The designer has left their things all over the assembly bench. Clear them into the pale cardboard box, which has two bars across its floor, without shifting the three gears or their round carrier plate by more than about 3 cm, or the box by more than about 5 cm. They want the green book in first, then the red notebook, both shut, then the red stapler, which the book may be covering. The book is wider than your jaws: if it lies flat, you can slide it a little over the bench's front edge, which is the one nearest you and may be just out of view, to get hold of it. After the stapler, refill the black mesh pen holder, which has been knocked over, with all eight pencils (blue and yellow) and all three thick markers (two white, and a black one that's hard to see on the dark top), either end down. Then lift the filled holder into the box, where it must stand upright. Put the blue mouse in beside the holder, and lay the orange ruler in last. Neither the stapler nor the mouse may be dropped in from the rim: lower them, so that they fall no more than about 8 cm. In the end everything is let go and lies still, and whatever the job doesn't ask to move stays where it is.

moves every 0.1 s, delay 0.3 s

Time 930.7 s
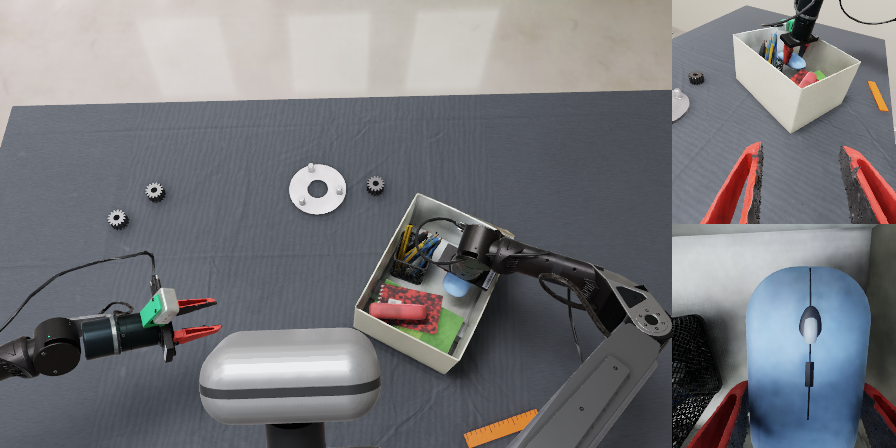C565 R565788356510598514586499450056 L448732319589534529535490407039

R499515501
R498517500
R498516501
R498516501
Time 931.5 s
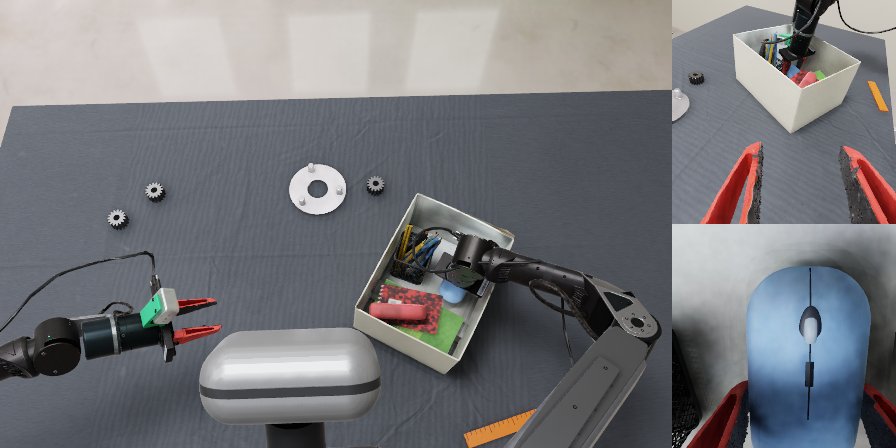C565 R564799356510599514586499450056 L448732319589534529535490407039

R499501501501500500511
R500500501501500500509
hold
hold
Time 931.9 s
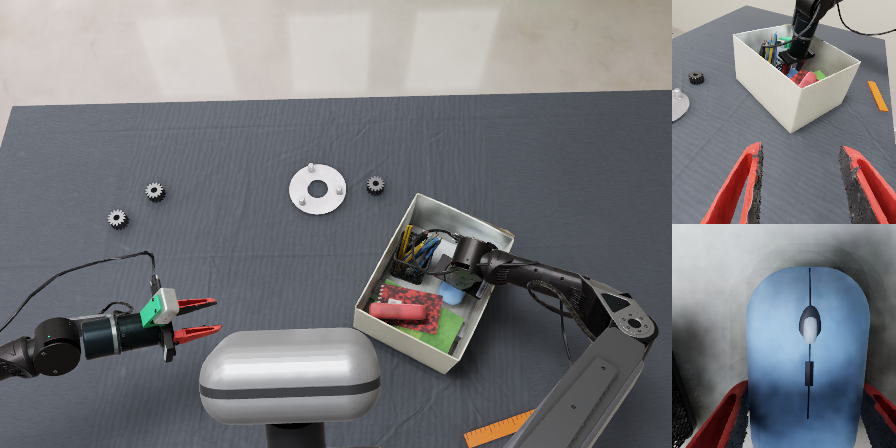C565 R564800356509598515586499450061 L448732319589534529535490407039

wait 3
R499476500
R499451500
R502435504
R505434504
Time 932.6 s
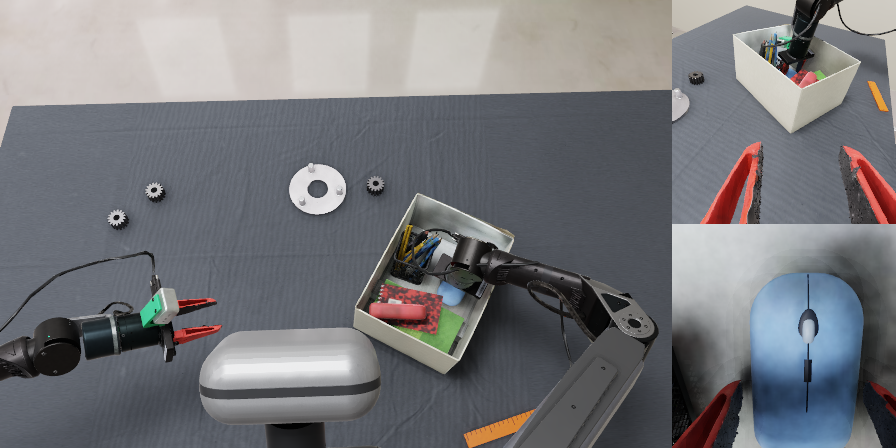C565 R564800356509598515587499450066 L448732319589534529535490407039

R504436502
R503435502
R507449488498506504486
R511463473495510508486
